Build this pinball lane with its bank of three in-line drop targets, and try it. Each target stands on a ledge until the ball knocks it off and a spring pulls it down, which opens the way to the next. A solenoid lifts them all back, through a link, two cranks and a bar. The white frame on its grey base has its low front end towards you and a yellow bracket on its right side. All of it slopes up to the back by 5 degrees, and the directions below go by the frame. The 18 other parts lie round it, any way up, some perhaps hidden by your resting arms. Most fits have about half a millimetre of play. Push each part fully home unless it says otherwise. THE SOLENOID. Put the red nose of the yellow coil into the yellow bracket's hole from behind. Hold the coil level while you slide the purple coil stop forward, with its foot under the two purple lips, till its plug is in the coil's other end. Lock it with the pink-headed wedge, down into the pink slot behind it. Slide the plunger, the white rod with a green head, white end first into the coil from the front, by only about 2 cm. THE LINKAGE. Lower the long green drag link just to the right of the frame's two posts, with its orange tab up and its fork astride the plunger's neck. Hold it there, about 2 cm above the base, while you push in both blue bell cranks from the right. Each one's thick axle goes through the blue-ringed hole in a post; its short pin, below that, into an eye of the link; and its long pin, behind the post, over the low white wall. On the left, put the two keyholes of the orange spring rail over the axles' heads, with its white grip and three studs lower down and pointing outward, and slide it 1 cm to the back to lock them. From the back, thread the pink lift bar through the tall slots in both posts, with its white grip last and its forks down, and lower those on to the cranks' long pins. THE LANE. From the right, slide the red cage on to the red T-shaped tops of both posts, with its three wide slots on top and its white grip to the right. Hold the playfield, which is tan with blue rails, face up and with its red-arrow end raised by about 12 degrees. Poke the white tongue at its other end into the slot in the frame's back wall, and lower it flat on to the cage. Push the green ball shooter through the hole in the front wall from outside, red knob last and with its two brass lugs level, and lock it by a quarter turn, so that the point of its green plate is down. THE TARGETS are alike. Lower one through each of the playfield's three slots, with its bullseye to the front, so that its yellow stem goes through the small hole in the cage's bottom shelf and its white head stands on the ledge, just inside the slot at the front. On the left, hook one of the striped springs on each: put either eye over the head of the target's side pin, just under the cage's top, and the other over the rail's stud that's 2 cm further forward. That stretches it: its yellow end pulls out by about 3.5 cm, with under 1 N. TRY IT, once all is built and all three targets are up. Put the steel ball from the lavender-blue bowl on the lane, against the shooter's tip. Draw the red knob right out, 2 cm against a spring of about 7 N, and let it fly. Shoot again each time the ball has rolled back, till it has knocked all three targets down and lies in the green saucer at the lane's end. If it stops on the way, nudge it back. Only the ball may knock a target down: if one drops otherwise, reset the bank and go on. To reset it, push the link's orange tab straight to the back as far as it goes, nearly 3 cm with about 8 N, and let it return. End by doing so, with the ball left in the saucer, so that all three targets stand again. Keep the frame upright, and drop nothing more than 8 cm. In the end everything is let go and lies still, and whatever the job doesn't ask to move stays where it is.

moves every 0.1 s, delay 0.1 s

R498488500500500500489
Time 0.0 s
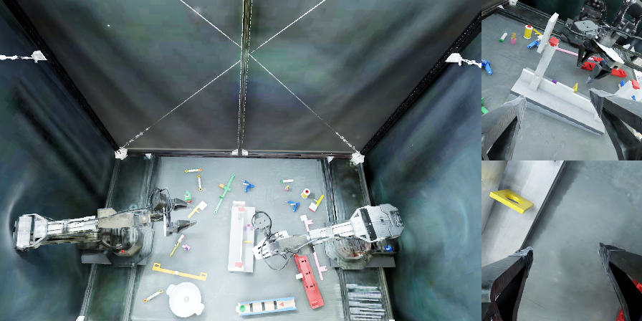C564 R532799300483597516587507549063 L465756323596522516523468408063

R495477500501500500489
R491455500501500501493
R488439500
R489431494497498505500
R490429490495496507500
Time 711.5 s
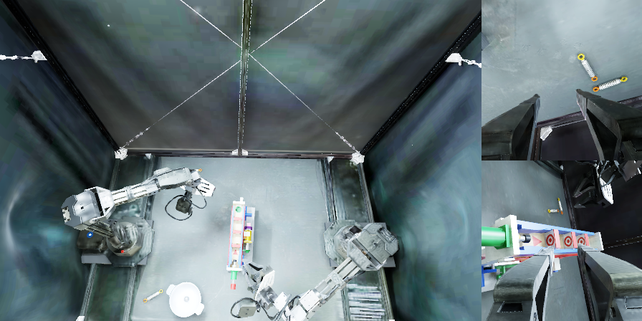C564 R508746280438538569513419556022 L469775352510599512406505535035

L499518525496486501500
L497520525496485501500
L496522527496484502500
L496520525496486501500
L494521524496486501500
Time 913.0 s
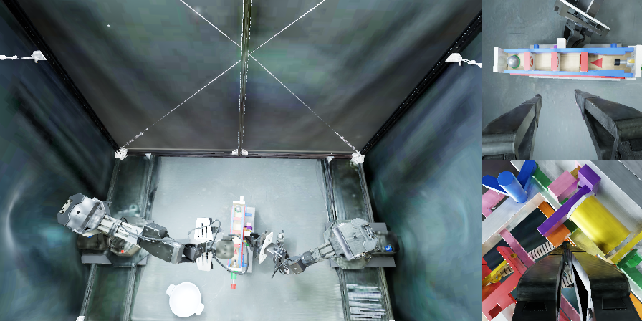C564 R508789314426528562485582445000 L492734298552579532502536407032

R507499517500506500500
R507499517500506500500
R507499517500506500500
R506499517500506500500
R506499517501505500500
R506499516500505500500
R506499516500505500500
R506499516500505500500
R506499516500505500500
R506499516500505500500
R506499516501505500500
R506499516500505500500
R506500516500505500500
R506500516500505500500
R506500516500505499500
R506500516500505499500
R506499516500505500500
R506499516500505500500
R505500511500505500500
R505500506500505500500
R505501502501505499500
R503501497501504499500
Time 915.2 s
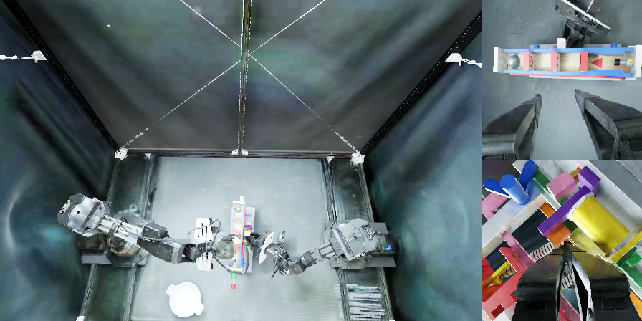C564 R509789314428528563484582445000 L492734298552579532502536407032

R502502493
R500502488
R501502484
R502501482
R506499482
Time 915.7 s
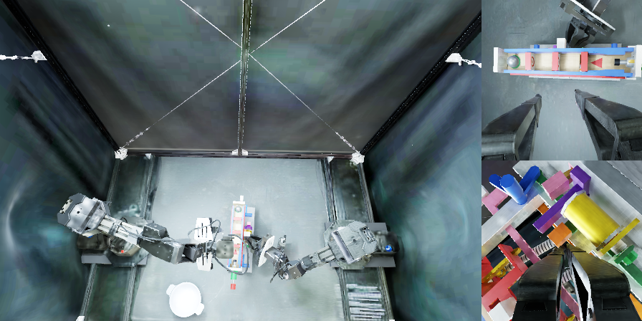C564 R510789312431528567481582446000 L492734298552579532502536407032

R509498481501497500500
R511497482501497499500
R512497486501497499500
R511496489500497499500
R510496491501497500500
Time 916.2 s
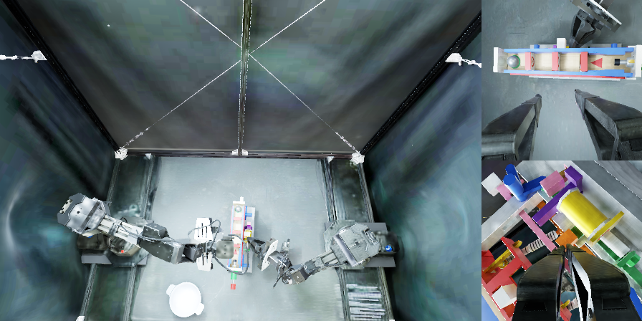C564 R514789309432528568480582446000 L492734298552579532502536407032

R509497491501497500500
R509497491
R509497491500497499500
R509497492
R506498492500497500500
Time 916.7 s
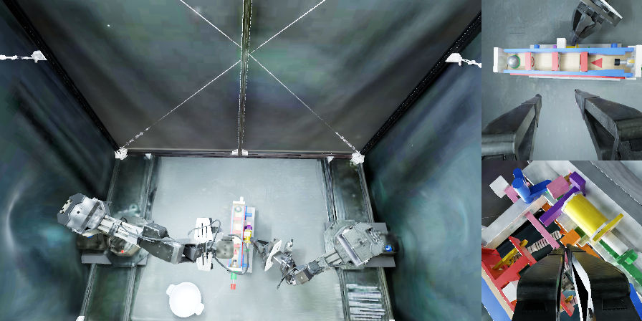C564 R517788309432528568480582447000 L492734298552579532502536407032

R503499492500497500500
R502499492500497499500
R502499492500497500500
R502499492501497499500
R502499492501497499500
R502499492501497499500
R501500491501496499500
R501499491501496499500
R501500491501496499500
R501500491501496499500
R501500491501496499500
R502500492501497499500
R502500492501497499500
R502499492501497499500
R501500491501496499500
R501500491500496499500
R501500491500496499500
R501500491501496499500
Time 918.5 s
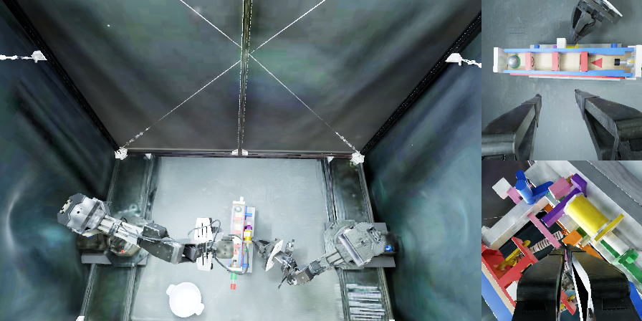C564 R518788309432528568480582446000 L492734298552579532502536407032

R501500490501496499500
R501500489501496499500
R501500490501496499500
R501500491501496499500
R501500492501496499500
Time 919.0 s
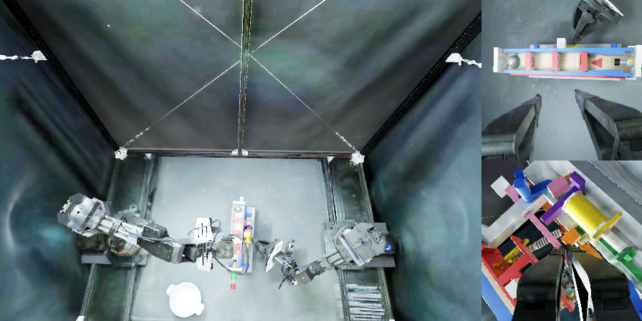C564 R517787308431528567481582446000 L492734298552579532502536407032

R501500492501496499500
R501500492501496499500
R502500492500497499500
R502500492500497499500
R501500492500497499500
R502500492501497499500
R502500492501497499500
R501500492501497499500
R501500492501496499500
R501500492501497499500
R502500492501497499500
R503500491498493498530 L492508500497501502500
R504499490496489497530 L484516500495502503500
R507499490494486496522 L474523499492504503500
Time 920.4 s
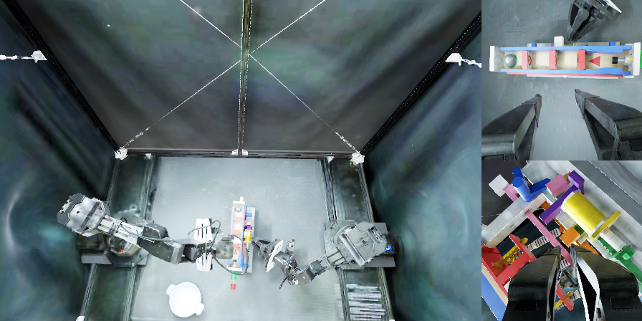C564 R518787307430529565483582445017 L491735297551581530501534406032

R510500492493486495500 L469526501491504503500
R511501493493487495500 L471525501491503503500
R512502491493486495500 L471526500491503503500
R513503489493485494500 L469528499491502503500
R514504489493485494500 L469527499491502503500
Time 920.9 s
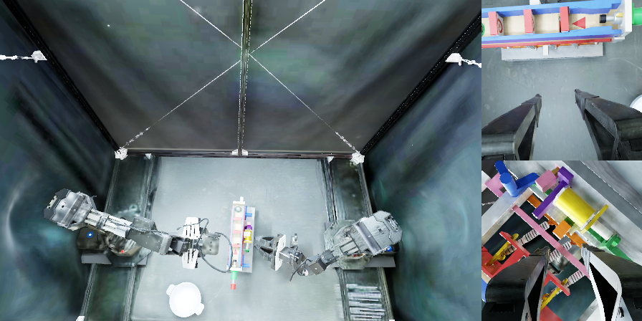C564 R521787305422540548498576434030 L479746297549586516495522403032

R512504488493485494500 L469528498491502503500
R511504486493485495500 L469530498490501503500
R510504486494485495500 L470530497490501503500
R510505485494484494500 L470530497491500503500
R510504485494483493500 L469531497491500502500
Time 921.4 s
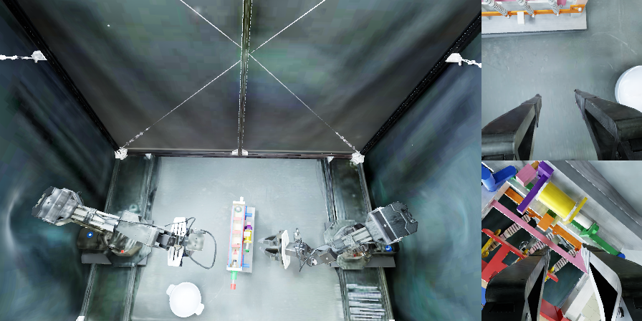C564 R524787301417550525518567428030 L465759296546589502492506401032

R509504486494485493500 L473528497492500502500
R511504488495484490500 L473528497491499502500
R513504489495482488500 L473529497491499502500
R519503489497480486500 L476527497492499502500
R522502488499480484500 L480524498494498502500
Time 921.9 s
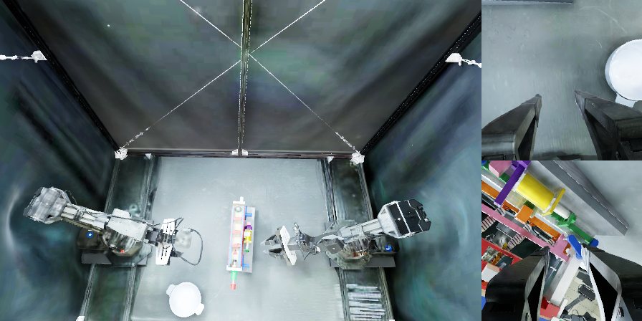C564 R528788297422562502543556429030 L453770294545589491493493400032

R524498483501481485500 L488516499496499502500
R517496486502486489500 L494509499
R520495486504486489500 L497506500
R525491481505484488500 L498505500
R530486476505482487500 L499505500
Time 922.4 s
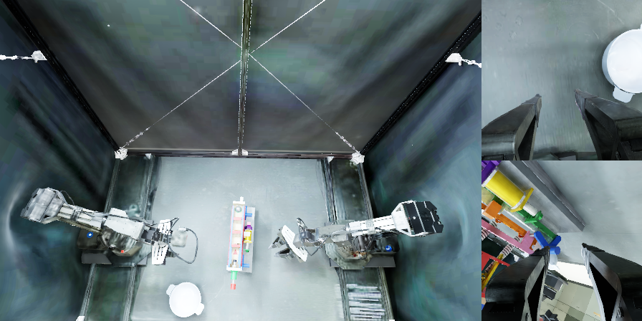C564 R537787293434575489564547440030 L450773294544589488494490401032

R523489480504486491500 L499505501
R524487479505486492500 L499505500
R525485479506487492500 L499505500
R525485479506487492500 L499505500
R522487485506489493500 L498505500
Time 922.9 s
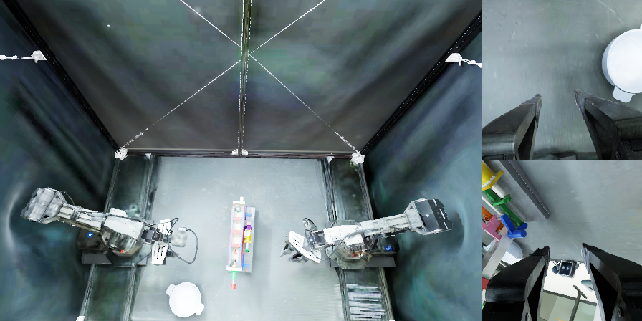C564 R550780285449584483581541458030 L450773294544589488494490401032

R519489490505491495500 L498505500
R517490493505493495500 L499504500
R514492494504494496500 L499504500
R510495494503495497500 L499504500
R508496495503496497500 L499504500
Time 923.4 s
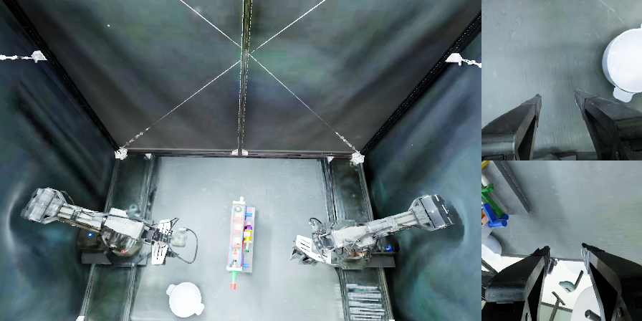C564 R556777283454588484586539466030 L450773294544589488494490401032

R507496495503497497500 L499504500
R507496495503496498500 L499504500
R507496496503496498500 L500503500
R506496497503497498500
R505496496503497498500
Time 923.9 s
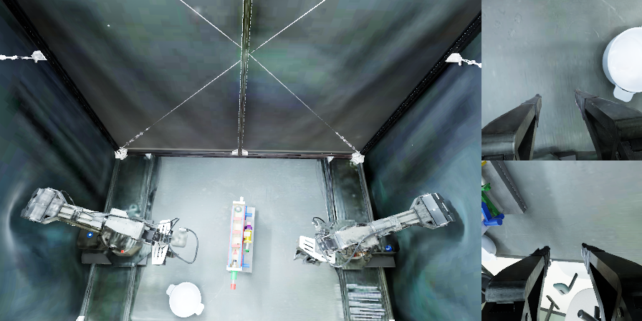C564 R559775284456589486587538469030 L450774294544589488494490401032

R503498496502497498500
R502499495501497498500
R501500496
R500500496
R500500496
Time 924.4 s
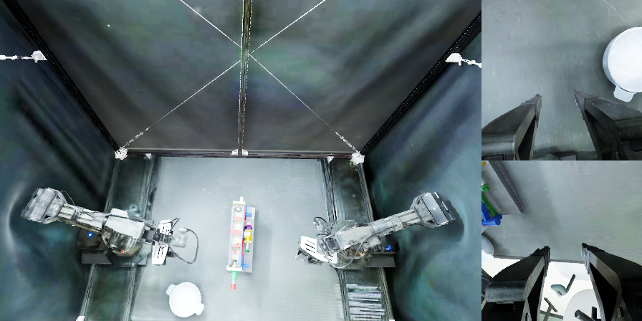C564 R560774283457590487588537470030 L450774294543589488494490401032

R500500496
R500500496
R500500496
R500500496
R500501496
R500500496
R500501496
R500501496
R500501496
R500501496
R500500496
R501500497
R500500498
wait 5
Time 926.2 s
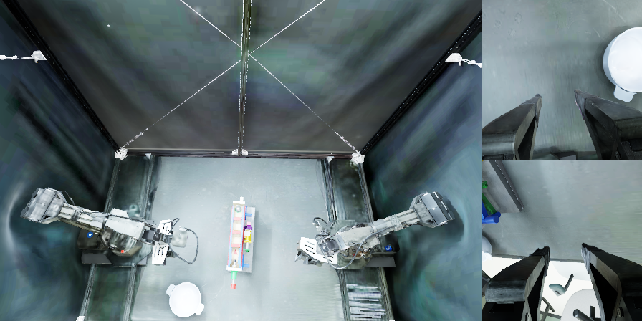C564 R560774283458590487588537471030 L450774294543589488494490401032

done
